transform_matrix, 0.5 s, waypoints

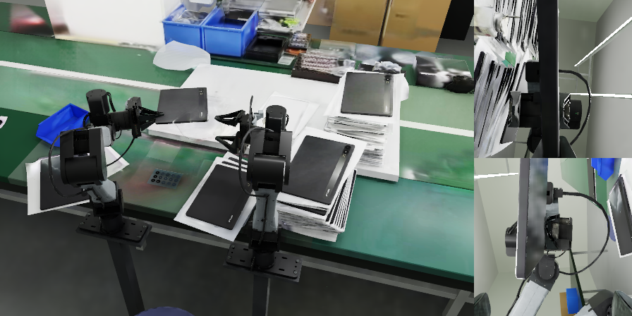R 264 -26 232, 8 100 -1, -7 -1 -100, 69. L 258 163 245, 50 -87 -1, 12 6 99, 5. Camera -739 -362 1007, 74 21 -64, 27 -96 0
right matrix: 0.995 -0.065 0.076 0.264 -0.077 -0.005 0.997 -0.026 -0.065 -0.998 -0.010 0.232; gripper: 0.069
left matrix: 0.860 0.116 0.497 0.258 0.493 0.056 -0.868 0.163 -0.129 0.992 -0.009 0.245; gripper: 0.005

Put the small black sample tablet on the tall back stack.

right matrix: 0.997 -0.023 0.076 0.263 -0.076 0.000 0.997 -0.026 -0.023 -1.000 -0.001 0.244; gripper: 0.070
left matrix: 0.871 0.027 0.490 0.256 0.490 0.008 -0.872 0.162 -0.028 1.000 -0.006 0.255; gripper: 0.000
